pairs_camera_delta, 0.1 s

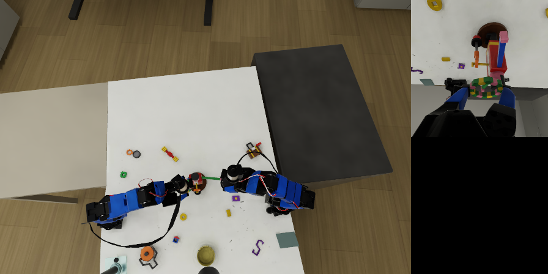R 73 140 682, -59 11 80, 27 -91 32, 35. L -71 170 716, 61 11 78, -24 -92 31, 47. Camera 894, -1 -33 -94

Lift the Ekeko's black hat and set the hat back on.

R: position x=+1 y=-1 z=+0 rotation rx=+0.0 ry=+0.1 rz=+0.2 grip=-5 | L: position x=+9 y=-11 z=+5 rotation rx=+0.2 ry=+0.2 rz=-1.2 grip=-5
